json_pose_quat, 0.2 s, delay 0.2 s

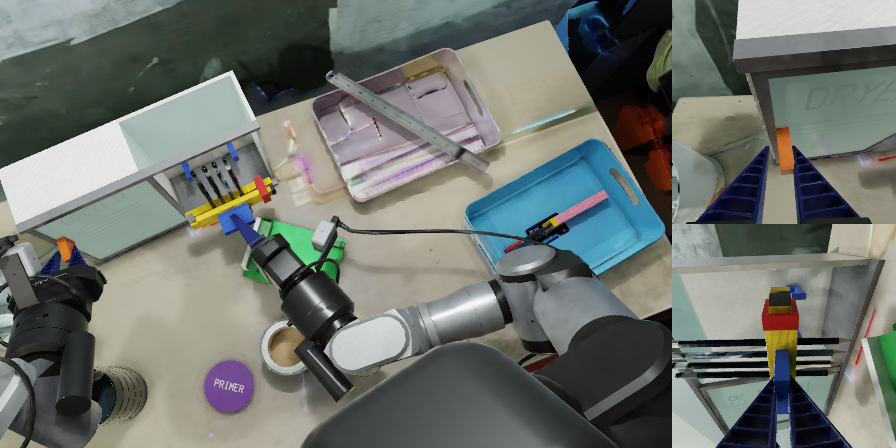R 446 2 126, 98 11 -15, -15 2 -99, 12. L 527 246 161, 80 -18 -57, -22 -98 0, 25. Camera 172 -11 982, 21 -13 -97, -53 -85 0
{"right": {"position": [0.446, 0.002, 0.126], "rotation": [0.492, -0.556, 0.515, -0.428], "gripper": 0.012}, "left": {"position": [0.527, 0.246, 0.161], "rotation": [0.050, 0.882, -0.098, 0.459], "gripper": 0.025}}

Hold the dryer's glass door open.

{"right": {"position": [0.451, 0.004, 0.125], "rotation": [0.495, -0.555, 0.513, -0.428], "gripper": 0.000}, "left": {"position": [0.527, 0.249, 0.161], "rotation": [0.047, 0.882, -0.096, 0.459], "gripper": 0.024}}
